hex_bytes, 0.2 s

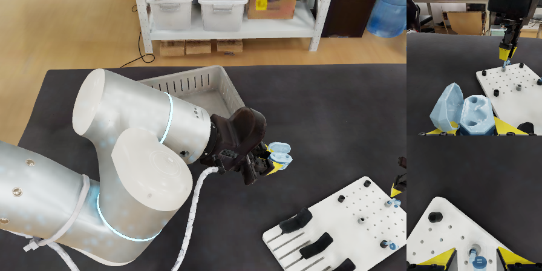R 410 622 373, -20 97 16, 89 25 -39, 33. L 132 540 402, 80 58 15, 19 0 -98, 23. Camera 681, -1 75 66, 100 1 0

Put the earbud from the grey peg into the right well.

8017FC8388008008009EE800800800800800800FFF
